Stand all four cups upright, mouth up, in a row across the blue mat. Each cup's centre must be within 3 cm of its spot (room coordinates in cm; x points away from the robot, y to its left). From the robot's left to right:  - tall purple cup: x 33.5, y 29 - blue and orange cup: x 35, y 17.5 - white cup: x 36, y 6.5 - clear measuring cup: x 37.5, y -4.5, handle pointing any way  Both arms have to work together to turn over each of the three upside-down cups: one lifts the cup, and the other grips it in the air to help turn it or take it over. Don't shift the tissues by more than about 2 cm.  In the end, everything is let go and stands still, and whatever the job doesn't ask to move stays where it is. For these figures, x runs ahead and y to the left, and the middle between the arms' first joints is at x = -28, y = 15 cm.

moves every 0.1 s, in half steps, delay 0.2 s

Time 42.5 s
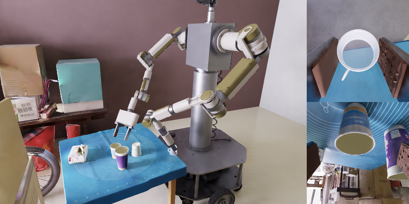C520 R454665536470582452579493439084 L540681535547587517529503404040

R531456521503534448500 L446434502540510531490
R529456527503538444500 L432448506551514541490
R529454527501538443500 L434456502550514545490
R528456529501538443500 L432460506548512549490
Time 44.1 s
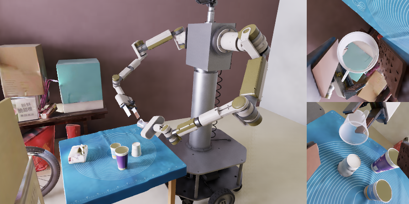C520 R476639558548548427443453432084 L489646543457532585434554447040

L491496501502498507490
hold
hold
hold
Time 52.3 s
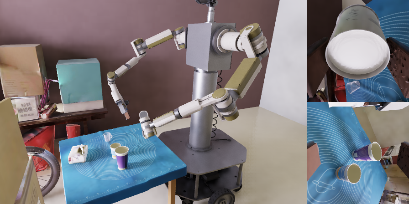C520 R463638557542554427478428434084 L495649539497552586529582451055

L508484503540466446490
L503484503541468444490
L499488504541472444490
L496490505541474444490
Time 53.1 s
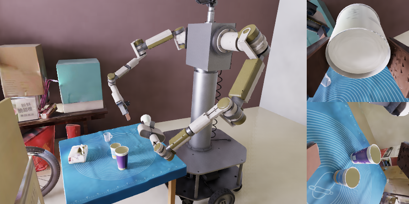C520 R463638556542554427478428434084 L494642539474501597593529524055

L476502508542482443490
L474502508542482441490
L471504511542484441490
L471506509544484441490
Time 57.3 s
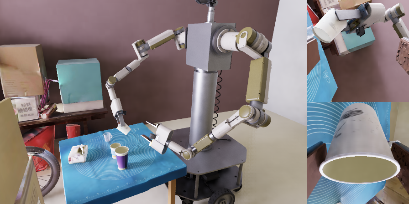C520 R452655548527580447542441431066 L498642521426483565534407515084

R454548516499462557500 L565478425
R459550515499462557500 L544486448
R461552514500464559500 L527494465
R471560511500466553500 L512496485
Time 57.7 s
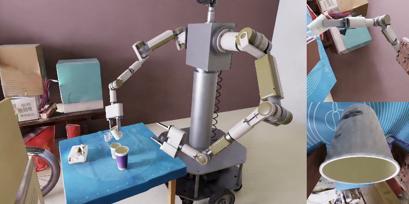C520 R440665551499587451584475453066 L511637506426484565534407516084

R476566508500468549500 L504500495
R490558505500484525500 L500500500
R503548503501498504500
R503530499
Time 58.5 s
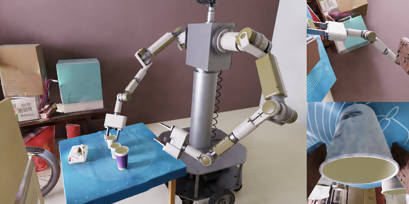C520 R435681553483585450595500469066 L512637505426484565534407515084

hold
R500500500500500500519
R500498500500500500519
R502490507500500500505
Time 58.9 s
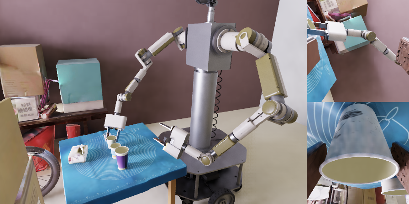C520 R435681553483585450595500469079 L512637505426484565534407515084

R504480512
R505458529
R508438543
R497424569
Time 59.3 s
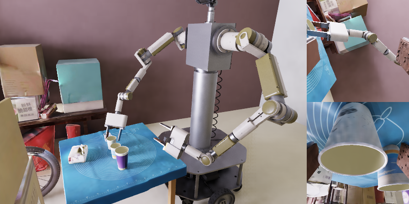C520 R438676555484585449595499469084 L512637505426484565534407515084

R488416589
R485414603
R493414604
R501420598
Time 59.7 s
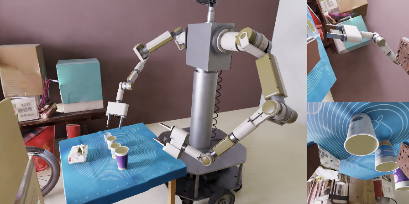C520 R437657574484585449595500469084 L512637505426484565534407515084

R508424590
R510446563
R505466540
R502484518
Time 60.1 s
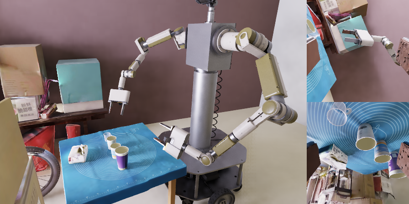C520 R439643590483585449595500469084 L512637505426484565534407515084

R499496504
hold
hold
hold
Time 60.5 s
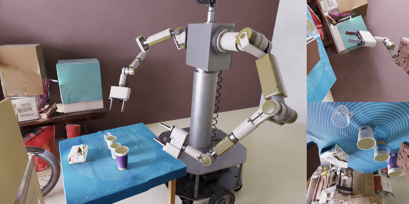C520 R440642591483585449595500469084 L512637505426484565534407515084

hold
hold
hold
hold
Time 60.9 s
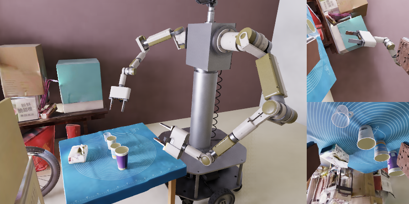C520 R440642591483585449595500469084 L512637505426484565534407515084

hold
hold
hold
hold
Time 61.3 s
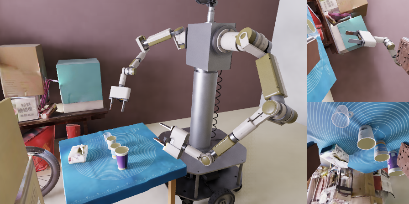C520 R440642591483585449595500469084 L512637505426484565534407515084

hold
hold
hold
hold
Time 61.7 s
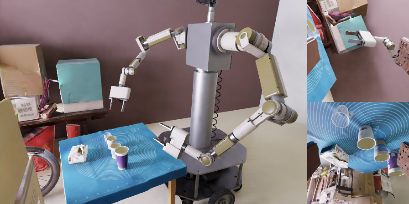C520 R440642591483585449595500469084 L512637505426484565534407515084

done
